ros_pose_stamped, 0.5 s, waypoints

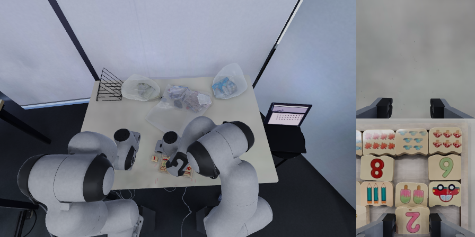R 348 17 20, 0 0 -100, 17 98 0, 34. L 323 227 96, 0 0 -100, 99 -17 0, 40. Camera -12 -31 1158, 48 1 -88, 2 -100 -1
right_pose: {position: {x: 0.3476, y: 0.0170, z: 0.0198}, orientation: {x: 0.088, y: 0.996, z: 0.001, w: 0.001}}
right_gripper: {position: 0.0340}
left_pose: {position: {x: 0.3230, y: 0.2267, z: 0.0963}, orientation: {x: -0.764, y: -0.646, z: 0.001, w: 0.002}}
left_gripper: {position: 0.0402}

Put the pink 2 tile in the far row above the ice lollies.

right_pose: {position: {x: 0.3461, y: 0.0161, z: 0.0158}, orientation: {x: 0.087, y: 0.996, z: 0.000, w: -0.002}}
right_gripper: {position: 0.0299}
left_pose: {position: {x: 0.3233, y: 0.2267, z: 0.0965}, orientation: {x: -0.764, y: -0.646, z: 0.000, w: 0.003}}
left_gripper: {position: 0.0417}
